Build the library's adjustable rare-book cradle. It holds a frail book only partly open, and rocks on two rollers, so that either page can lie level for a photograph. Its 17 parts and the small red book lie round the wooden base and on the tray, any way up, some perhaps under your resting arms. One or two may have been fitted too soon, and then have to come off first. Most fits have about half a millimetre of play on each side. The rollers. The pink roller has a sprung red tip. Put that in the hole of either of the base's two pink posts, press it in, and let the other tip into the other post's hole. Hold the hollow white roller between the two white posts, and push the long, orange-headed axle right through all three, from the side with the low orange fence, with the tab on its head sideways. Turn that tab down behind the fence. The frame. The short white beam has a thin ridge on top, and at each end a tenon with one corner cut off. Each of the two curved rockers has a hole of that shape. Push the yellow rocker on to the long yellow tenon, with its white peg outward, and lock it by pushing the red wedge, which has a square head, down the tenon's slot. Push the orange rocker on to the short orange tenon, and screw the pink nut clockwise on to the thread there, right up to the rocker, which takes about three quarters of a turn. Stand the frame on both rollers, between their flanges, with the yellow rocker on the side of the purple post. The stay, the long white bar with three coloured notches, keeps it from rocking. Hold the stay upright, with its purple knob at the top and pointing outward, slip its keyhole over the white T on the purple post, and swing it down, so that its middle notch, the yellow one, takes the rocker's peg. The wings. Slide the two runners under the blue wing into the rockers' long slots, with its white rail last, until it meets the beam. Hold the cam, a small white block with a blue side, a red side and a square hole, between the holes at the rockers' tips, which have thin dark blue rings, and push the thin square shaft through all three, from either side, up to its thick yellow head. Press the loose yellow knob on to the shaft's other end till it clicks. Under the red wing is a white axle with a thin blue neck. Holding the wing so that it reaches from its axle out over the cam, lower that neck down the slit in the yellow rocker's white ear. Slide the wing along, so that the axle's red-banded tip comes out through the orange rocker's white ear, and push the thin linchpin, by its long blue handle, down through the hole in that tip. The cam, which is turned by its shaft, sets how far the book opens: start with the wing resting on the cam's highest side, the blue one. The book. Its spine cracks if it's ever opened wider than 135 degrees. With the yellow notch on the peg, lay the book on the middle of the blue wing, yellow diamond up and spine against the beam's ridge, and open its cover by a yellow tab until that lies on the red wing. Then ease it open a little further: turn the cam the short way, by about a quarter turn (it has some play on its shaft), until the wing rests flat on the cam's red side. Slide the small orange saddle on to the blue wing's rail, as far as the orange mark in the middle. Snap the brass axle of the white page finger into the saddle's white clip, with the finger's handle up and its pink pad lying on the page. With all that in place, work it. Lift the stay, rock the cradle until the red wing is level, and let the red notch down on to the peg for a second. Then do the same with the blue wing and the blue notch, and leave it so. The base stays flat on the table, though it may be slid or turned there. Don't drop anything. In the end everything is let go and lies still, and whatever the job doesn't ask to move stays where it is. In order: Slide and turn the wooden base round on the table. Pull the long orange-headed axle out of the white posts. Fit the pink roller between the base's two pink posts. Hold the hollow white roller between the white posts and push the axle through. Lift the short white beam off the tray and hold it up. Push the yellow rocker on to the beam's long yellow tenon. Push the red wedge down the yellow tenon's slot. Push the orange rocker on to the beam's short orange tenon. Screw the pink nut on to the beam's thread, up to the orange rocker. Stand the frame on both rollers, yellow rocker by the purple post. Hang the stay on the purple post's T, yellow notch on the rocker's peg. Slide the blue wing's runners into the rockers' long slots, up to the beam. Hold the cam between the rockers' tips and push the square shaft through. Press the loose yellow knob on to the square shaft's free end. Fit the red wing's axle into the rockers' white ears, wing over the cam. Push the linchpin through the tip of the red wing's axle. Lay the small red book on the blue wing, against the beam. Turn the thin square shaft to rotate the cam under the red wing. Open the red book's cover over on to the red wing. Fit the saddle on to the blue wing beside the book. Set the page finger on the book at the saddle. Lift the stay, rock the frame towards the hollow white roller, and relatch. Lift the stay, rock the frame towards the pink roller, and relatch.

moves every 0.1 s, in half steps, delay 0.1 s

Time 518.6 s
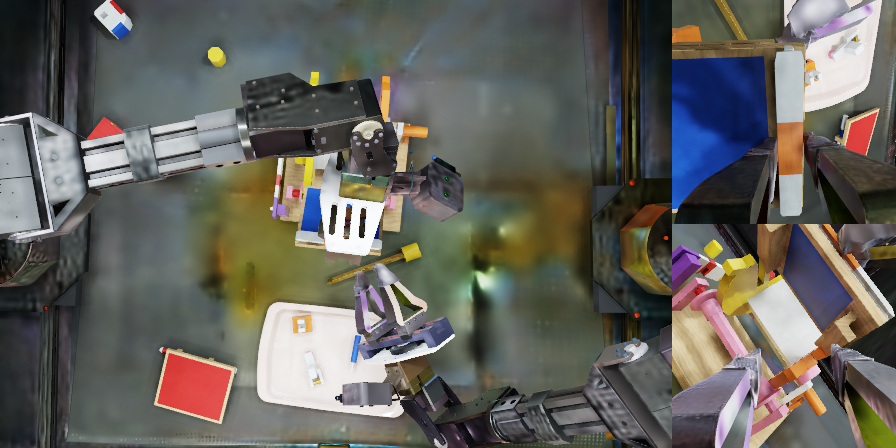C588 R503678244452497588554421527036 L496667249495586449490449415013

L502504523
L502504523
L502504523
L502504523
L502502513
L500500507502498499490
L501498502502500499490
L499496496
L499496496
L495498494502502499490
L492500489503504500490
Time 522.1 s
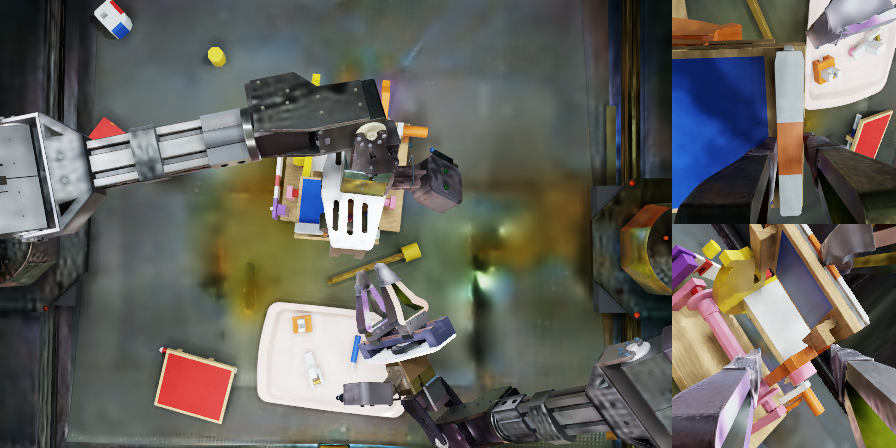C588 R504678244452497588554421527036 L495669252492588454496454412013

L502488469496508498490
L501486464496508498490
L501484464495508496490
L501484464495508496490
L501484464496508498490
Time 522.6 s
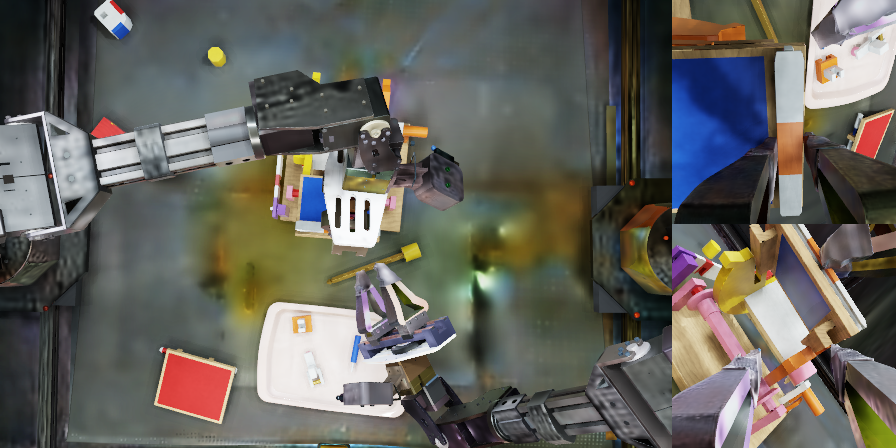C588 R504678244452497588554421527036 L496670253492588454496454412013

L501484467496508498490
L502488472498506497490
L502492476498504497490
L501494482
L500494493
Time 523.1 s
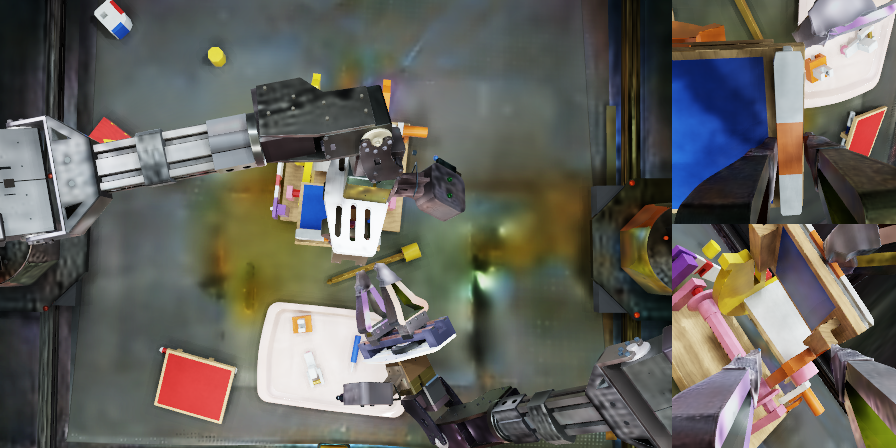C588 R504678244452497588554421527036 L496669250491588453494452412013

L501494494
L499496496
hold
hold
hold
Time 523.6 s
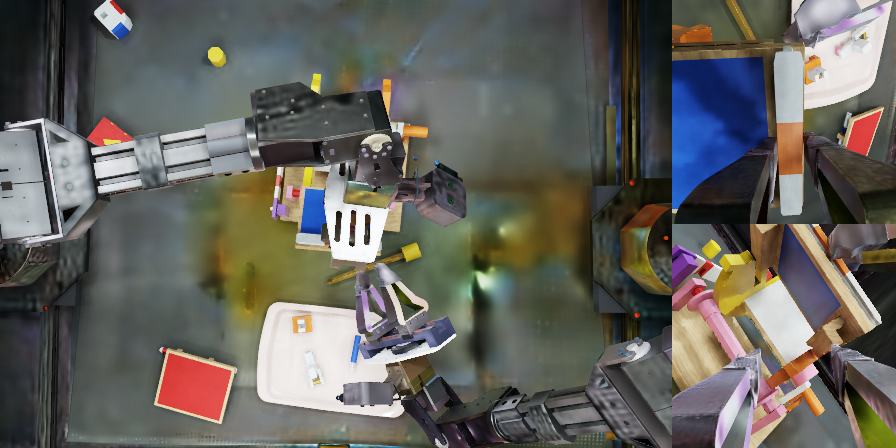C588 R504678244452497588554421527036 L496668249491588453493452413013

hold
L498502504
hold
L499498506497502500490
L499496508494502499490
L498500514494502499490
L500502520494500499490
L501504519
L501508522
L501512522
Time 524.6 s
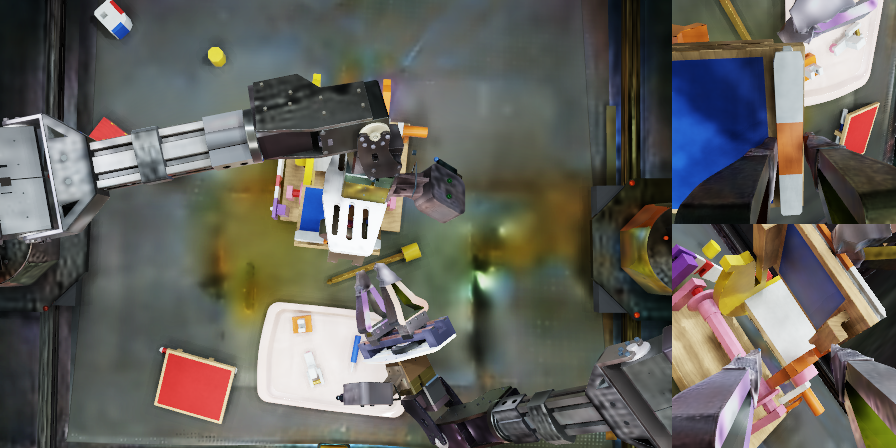C588 R504678244452497588554421527036 L496667250492586450491449414013

L502514523
L502516526
L503516525
L502516523
L503512520
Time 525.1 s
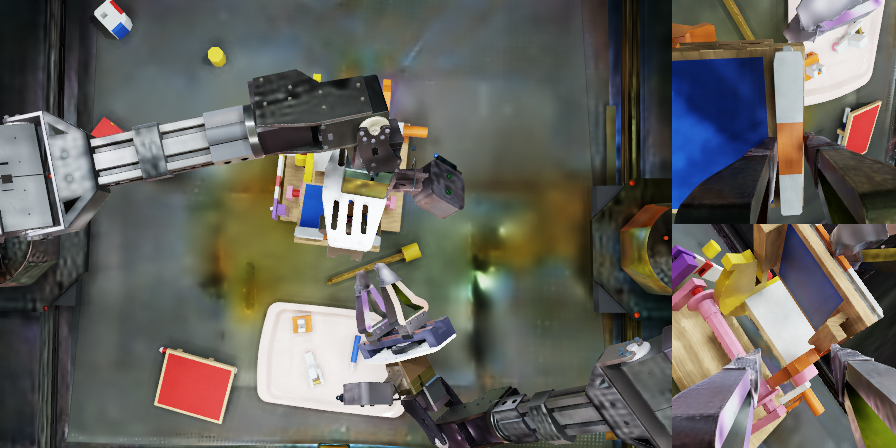C588 R504678244452497588554421527036 L496667251492586449491449415013

L503512518
L503510518
L503512518
L503508515
L503502508
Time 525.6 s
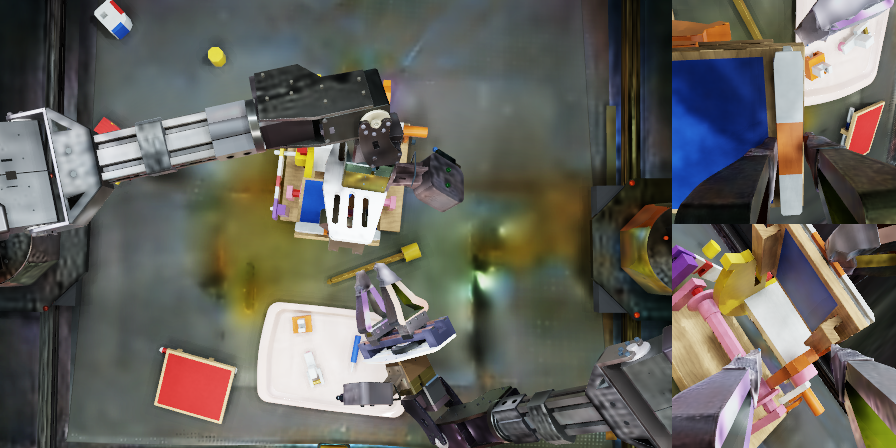C588 R504678244452497588554421527036 L496669253491586449492449415013

hold
hold
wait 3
L499502506
L499506513
L499510518500500497490
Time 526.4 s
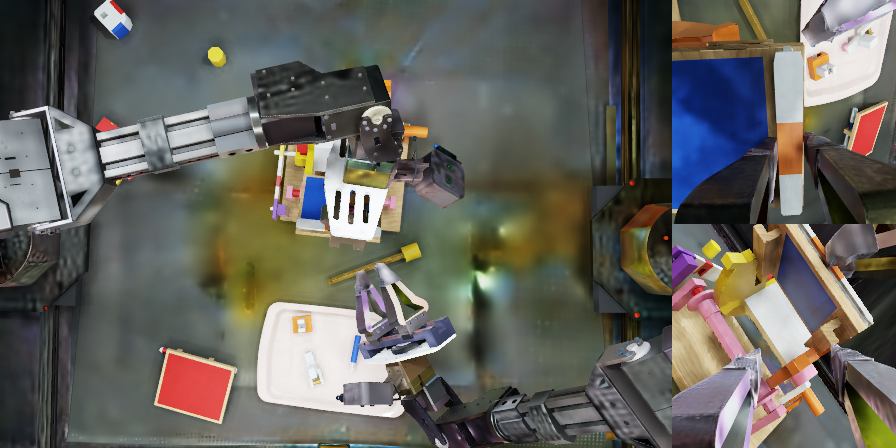C588 R504678244452497588554421527036 L496669253491586450491449414013

L499516523
L499516523499498498490
L498518521
L497514517
L495514514
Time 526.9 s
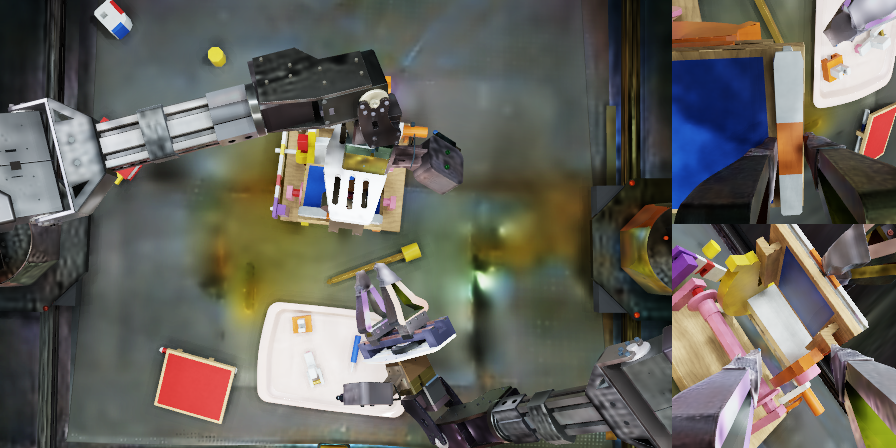C588 R504678244452497588554421527036 L496671257494586450490449414013

L496516515500498500490
L496514515
L498514514
L497514512
L497516512
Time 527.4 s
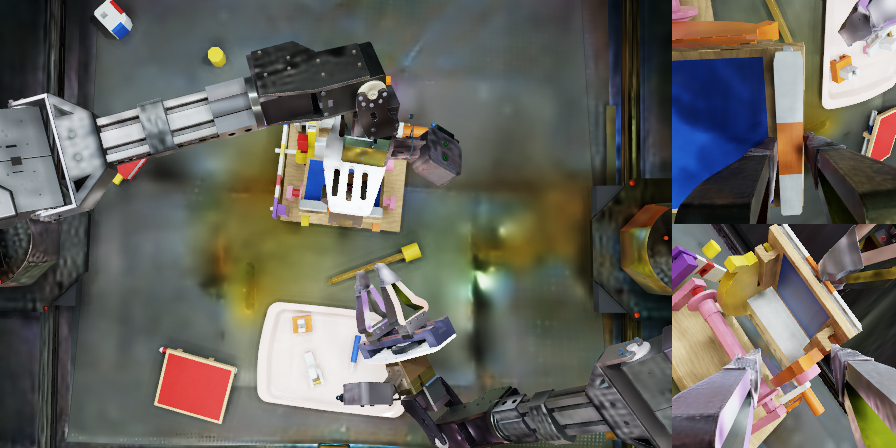C588 R504678244452497588554421527036 L496672260494586450490449414013

L497512510
L496510508
L497506502
L497506502
L497506500
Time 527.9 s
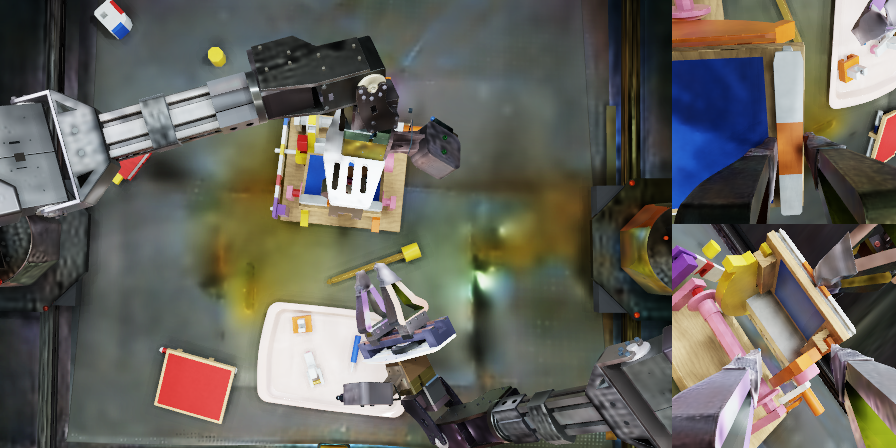C588 R504678244452497588554421527036 L496673261494586450490449414013

L497506502
L497504502
L497504502
L498504501
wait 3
L498500501500500500521
L500496500500500500521
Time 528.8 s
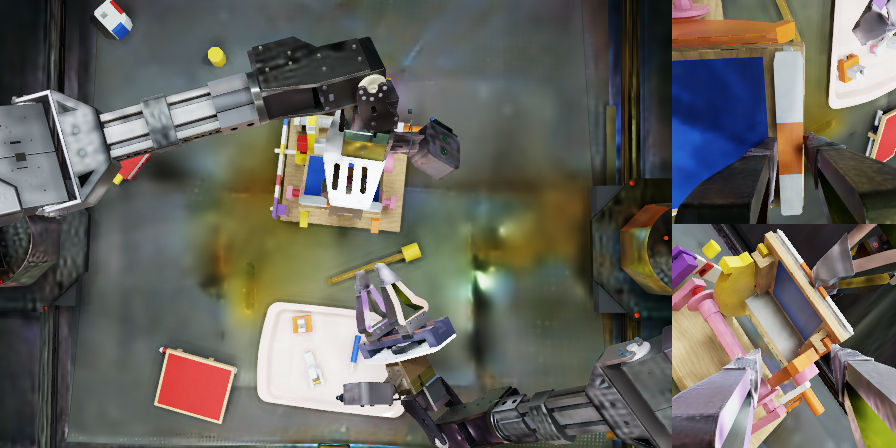C588 R504678244452497588554421527036 L496674261494586449490449415015

L502496499500502500516
L502496493
L505494489
L506492488
L508492487
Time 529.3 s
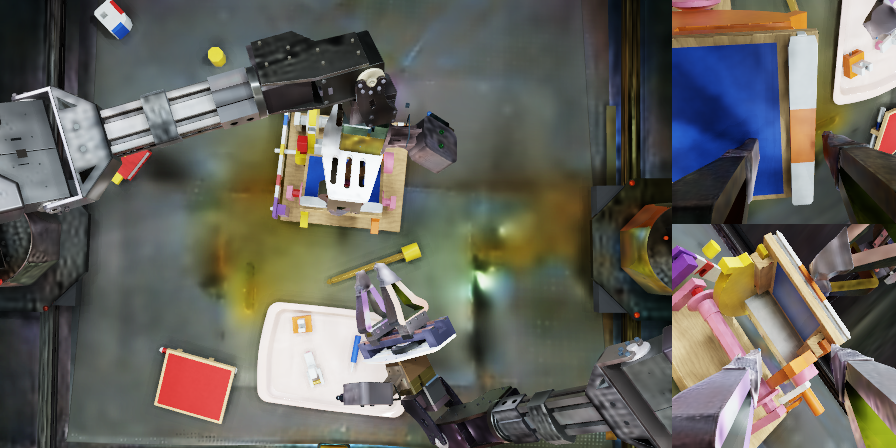C588 R504678244452497588554421527036 L495674263493586449492449414033

L508492487
L506494488
L502496489
L501498492
L501498494
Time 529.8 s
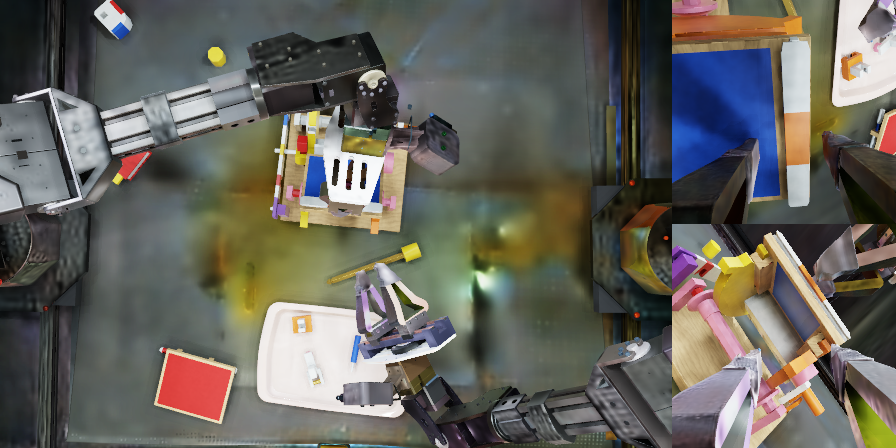C588 R504678244452497588554421527036 L496674262494586450491449414033

L500496497
hold
hold
L504480512
L506460525500498500500
L479460573504486499500
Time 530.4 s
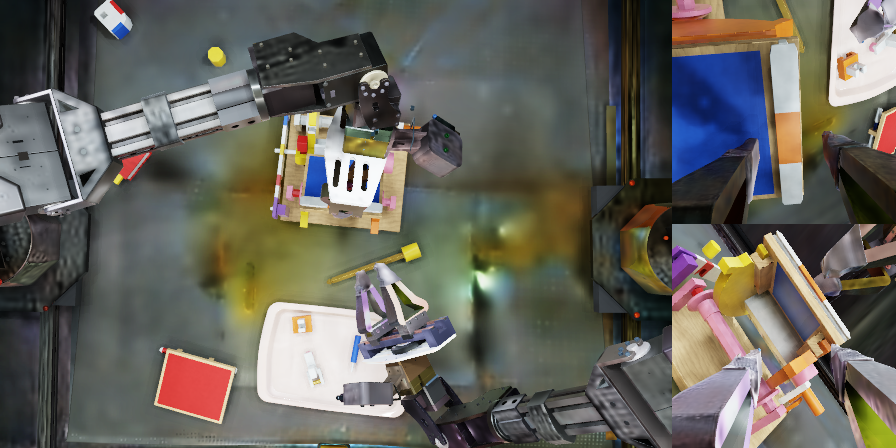C588 R504678244452497588554421527036 L497672262494586450489449414033

L453470619510472500500
L424484650514460499500
L405498651517458500500
L388514631520462500500
L379524616520464503500
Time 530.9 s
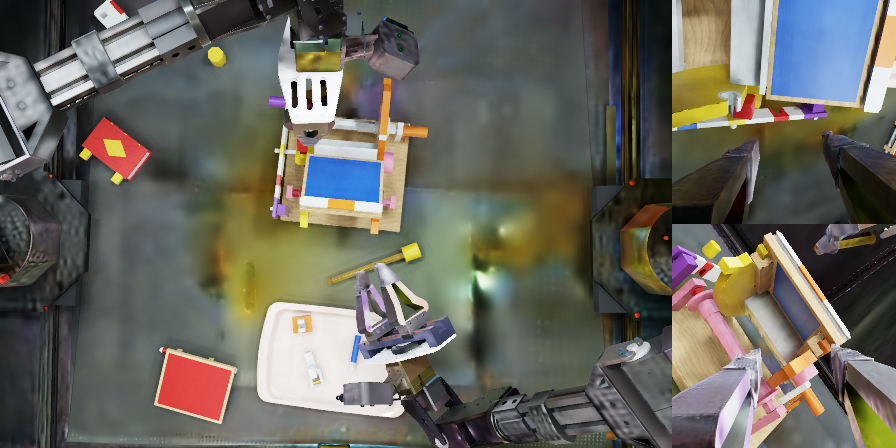C588 R504678244452497588554421527036 L484667286504590457507457410033

L371532604521464505500
L366536601519466506500
L360540597520466507500
L357542592520466510500
L356544588520468510500
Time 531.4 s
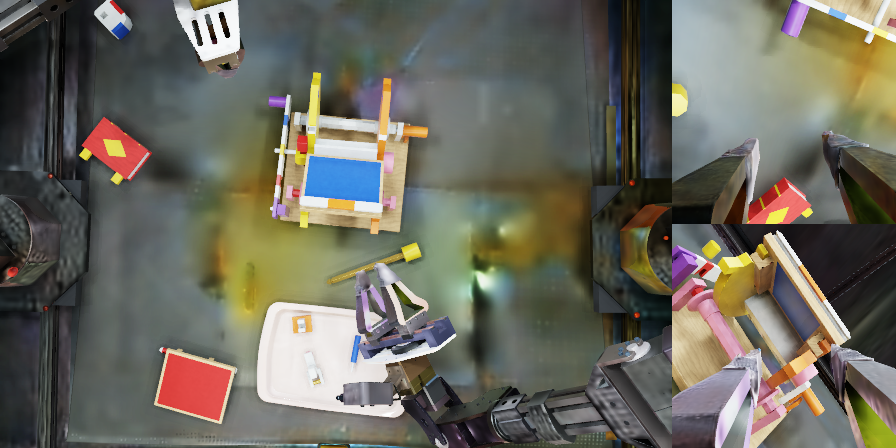C588 R504678244452497588554421527036 L457674308511596473531471410033

L354544585520468510500
L353544583519468513500
L349544581518468514500
L360540565516472515500
L369536554513476515500
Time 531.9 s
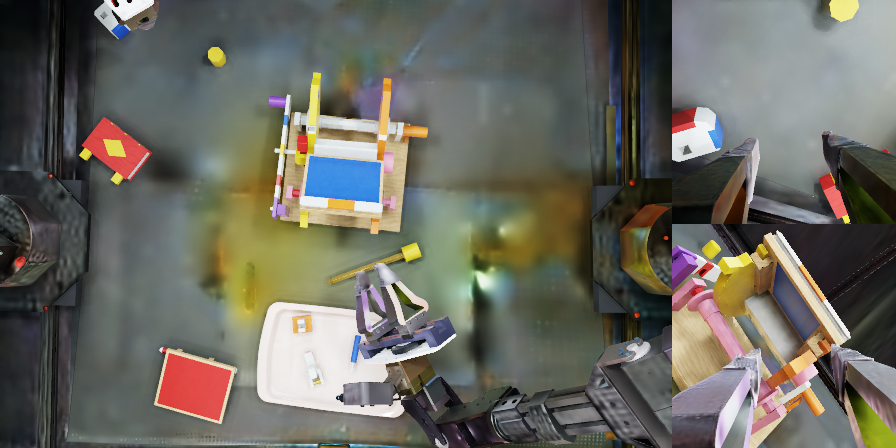C588 R504678244452497588554421527036 L427682327508599490553488416033

L400528533510484510500
L424522521506488508500
L456516507502492506500
L474512499501496504500
L486510495
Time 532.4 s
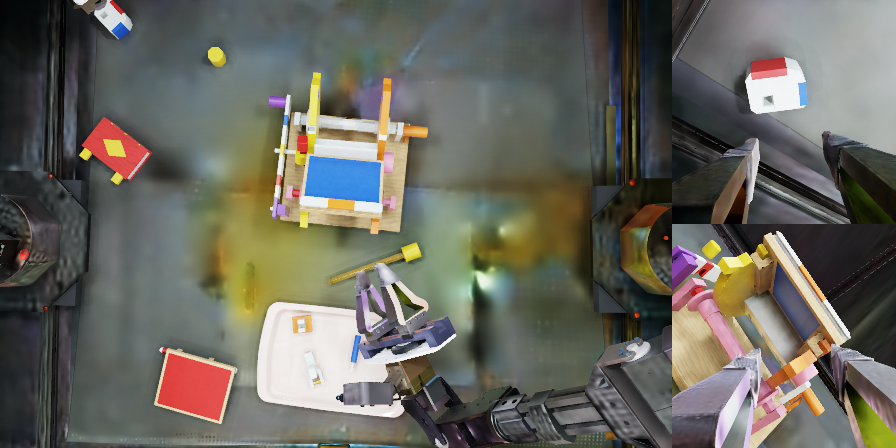C588 R504678244452497588554421527036 L412685334503600498562496422033

L489510495
L489510495
L489510495
L490510497
L492506499
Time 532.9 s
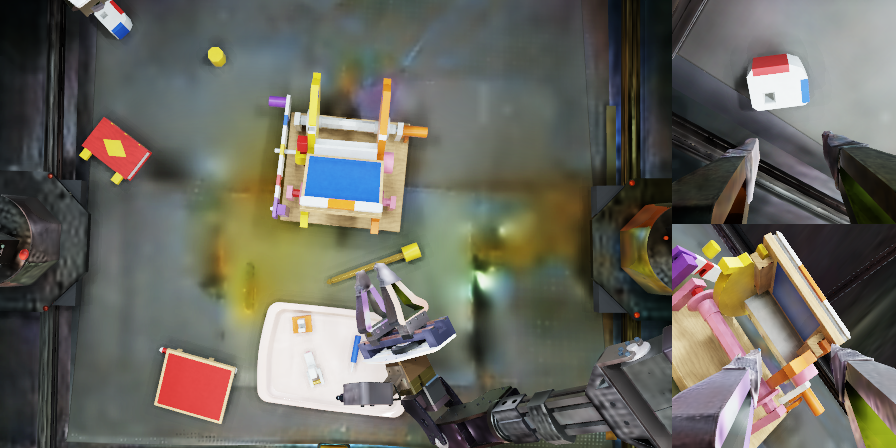C588 R504678244452497588554421527036 L411686333503600498562497421033

L494504499
hold
hold
hold
R519494523490512503508 L505504504492498506530
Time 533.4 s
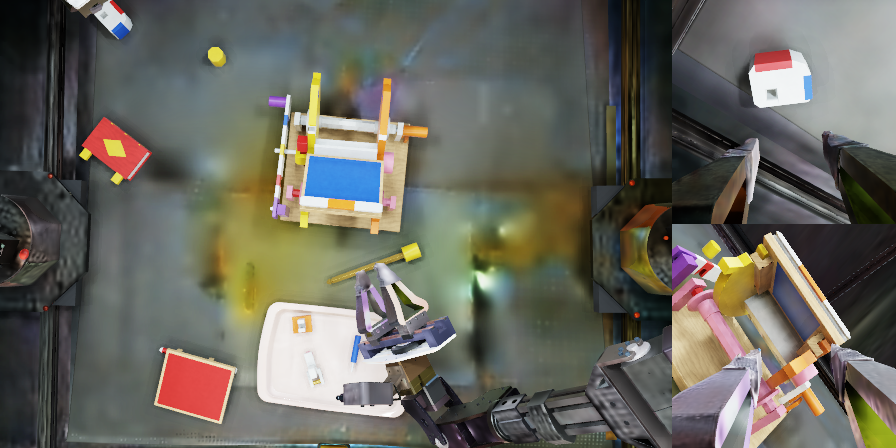C588 R504678244452497588554421527036 L410686333502600498562497422033

R539486543479522505508 L511506512485498511530
R579478574458540511505 L520506520477500522517
R610476593442554512500 L527508527470500530500
R635484587433562517500 L532510526469500535500
R646496571430564519500 L531510525468498538500
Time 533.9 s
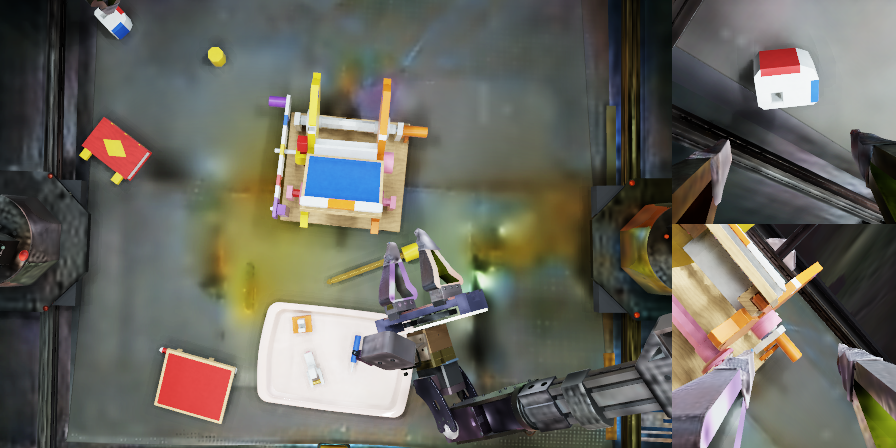C588 R519675257475519595567433532043 L411689336488597481566493425062

R649514545427564522500 L525516517474496539500
R647528524424564521500 L520524510477496537500
R628544496425564523500 L510526500487498522500
R613554475426564524500 L498526494496502508500
R585562453426564527500 L498512497
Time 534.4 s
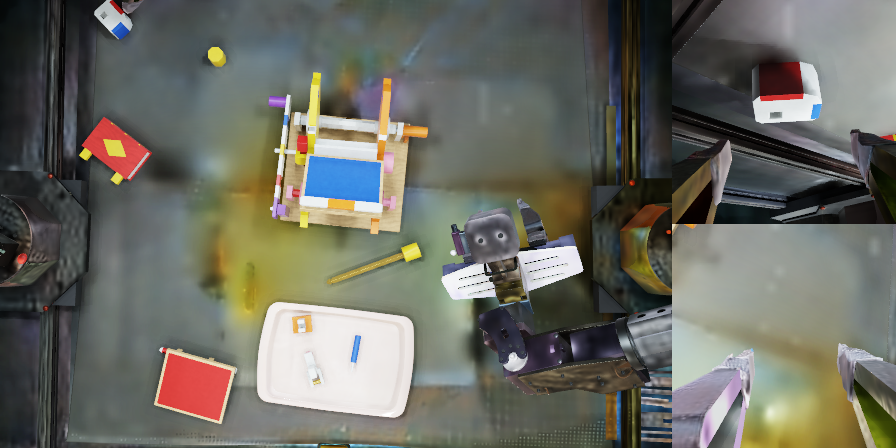C588 R549679263510569572591465522043 L414695338467587463570496428062

R562562440427566529500 L500504497
R529558434432568532500 L503496498
R504552430436570532500 L503494498
R474544437442574535500 L502494499
R453538443444576536500 L502492499
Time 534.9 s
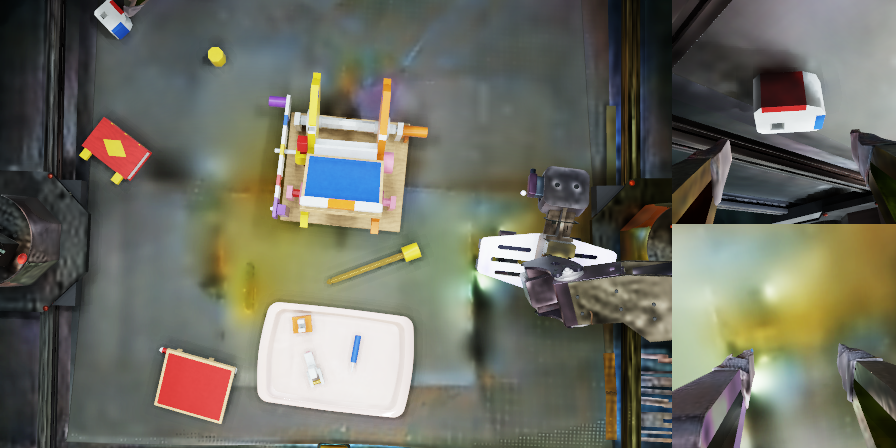C588 R558689250512596525599491487043 L414696338467587464569496428062

R433530462450580537500 L502494499
R421524476454582536500 L502494499
R411516501460586537500 L502496499
R407512516463586537500 L502494499
R416514534468582531500 L503494500
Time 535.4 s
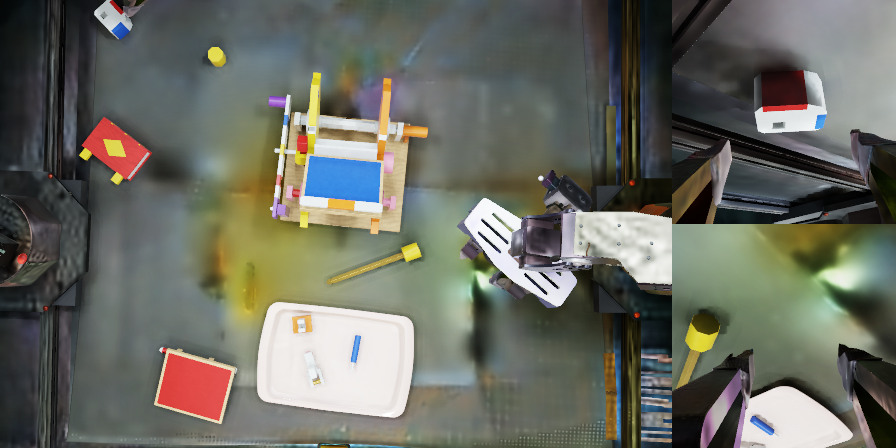C588 R540692243479597486569504428043 L413696338466587464569497428062

R423518544473574527500
R447530529483546515500
R468544511494522505500
R487538499496508498500
R498526497
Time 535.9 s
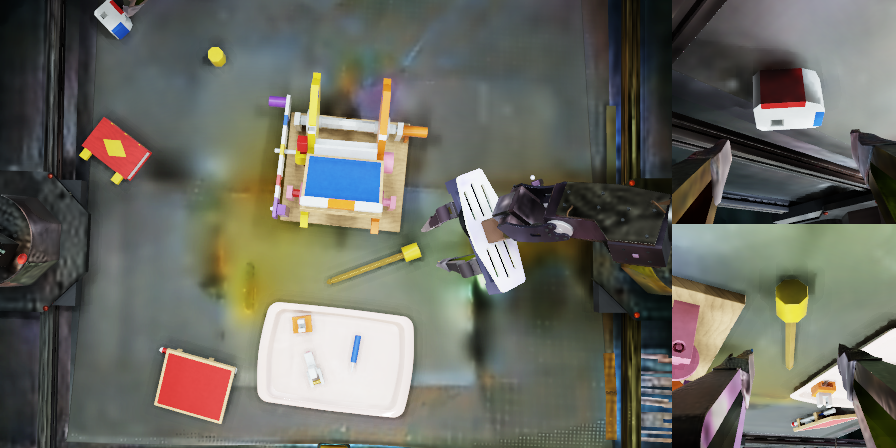C588 R527694250457589485535501406043 L414696338466587464569497428062

R502520496
R503518498
R505518496
R503516498
R503514498
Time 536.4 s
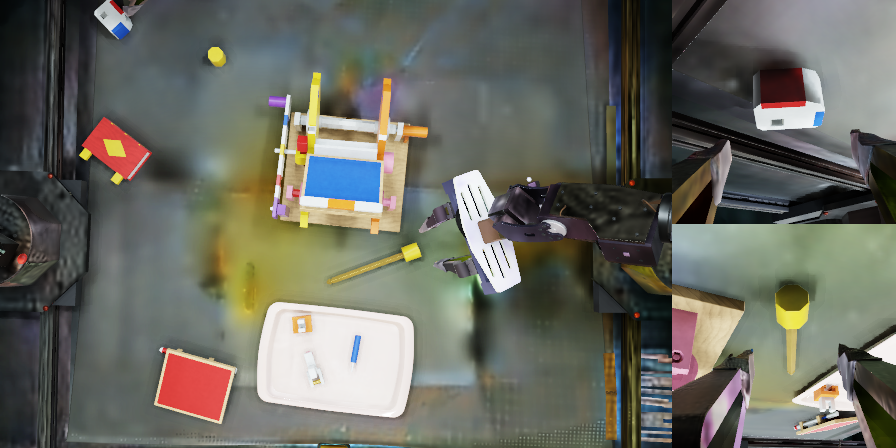C588 R526696249458589485534500406043 L414696338466587464569497428062

R500508497
R502504499
hold
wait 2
R488526494 L493520490
R477554489 L486542481500500503500
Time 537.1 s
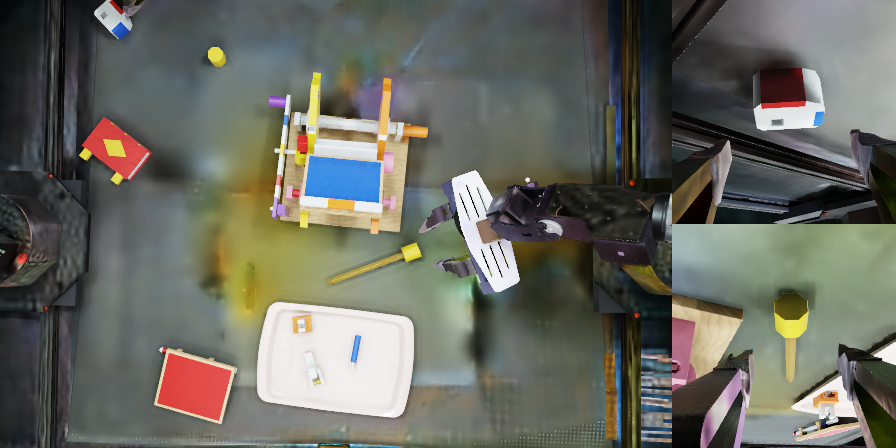C588 R526698249459590485534500406043 L413696338466587464569497428062

R475556489 L481552477
R478544494 L479550478
R483524497 L481542481
R484510499 L484532485
R484502499 L486522488
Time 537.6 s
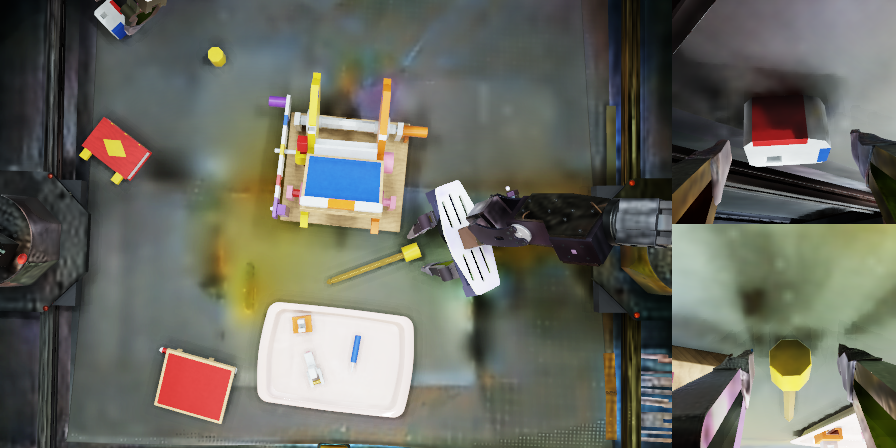C588 R524709247460590485535499406043 L411704334466587465568498427062

R484500499 L489518491
R486498498 L490512493
R487496499 L491510494
R487494499 L492508496
R488494501 L491508494
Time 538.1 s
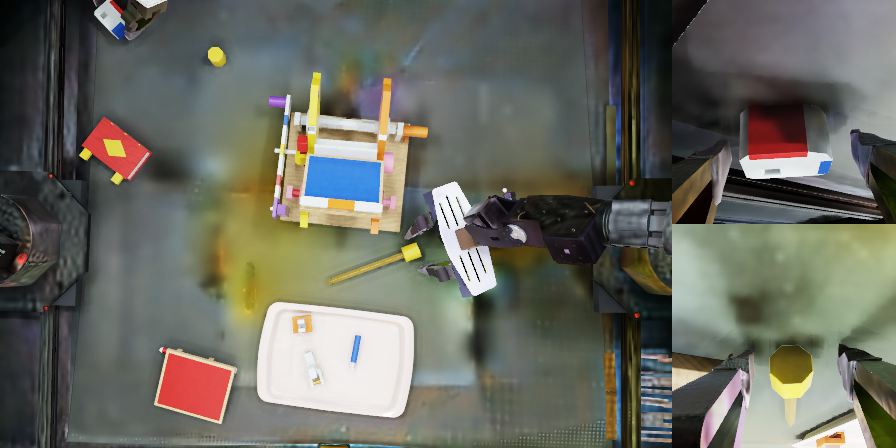C588 R523710247460590485534499406043 L410706333466587465568498427062

R490496500 L491508494
R490496500 L493506498
R493496500 L495506496
R496494501 L496504498
R496496501 L497504500
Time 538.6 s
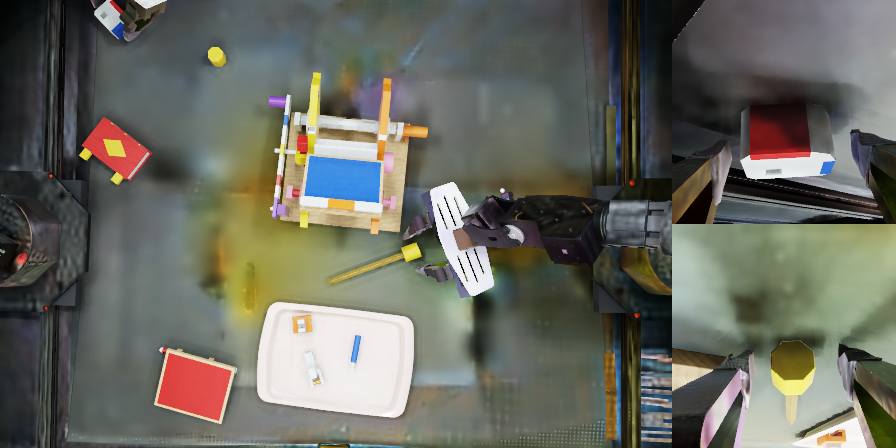C588 R522710247459590485534500406043 L410706333465587465569498427062

R496496501
hold
hold
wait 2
R500500500501498502460 L503500500500500500460
R500500500500500503460 L503500500500500500460
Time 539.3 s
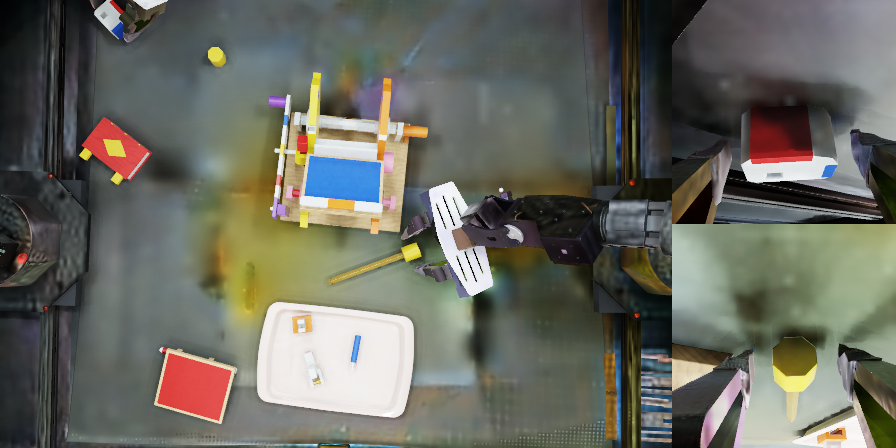C588 R521709247459590485535500406036 L409707333465586464569497427055

R500500500500500500471 L501498502500500500460
R504500502500500500478 L501498502500500500460
R503500500500500500478 L503500500500500500460
R503500500500500500478 L501500502500500500460
hold
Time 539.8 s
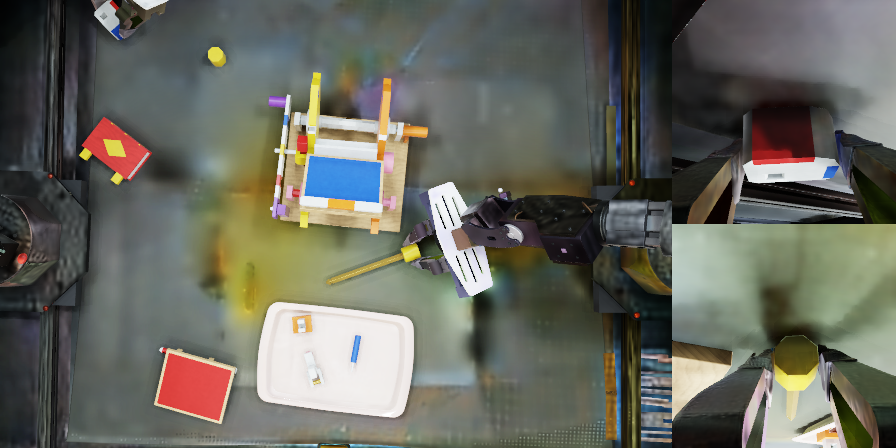C588 R521709247459590485535500406022 L409707333465586464569497427045

hold
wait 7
R497472500 L504470499500500497490
R495444496498500501490 L507438500
R511400509497500502490 L558410485499502478490
R528370522498502504490 L606398472495502459490
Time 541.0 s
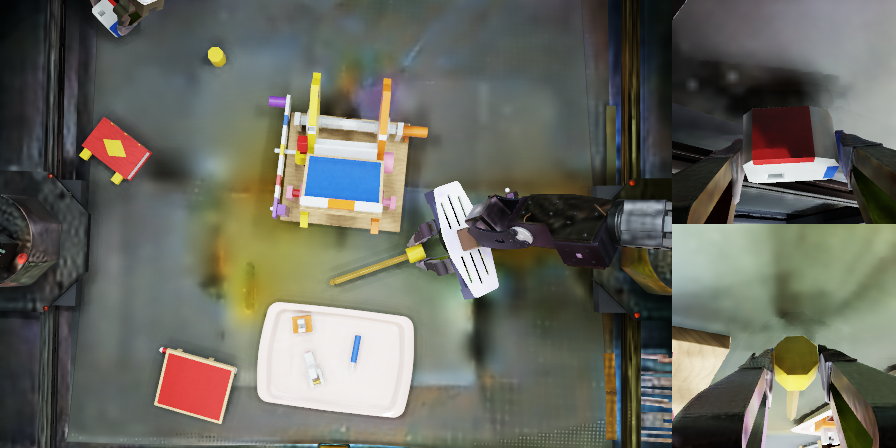C588 R523703247459590484534498406022 L411702332467587463570496428045

R556366536500506503490 L638400458493504446490
R574374540500506500490 L651402449490506443490
R578400559499514498490 L650402445491508440490
R579422578498522497490 L647400440490510438490
R552456598495530496490 L645400434487514435490
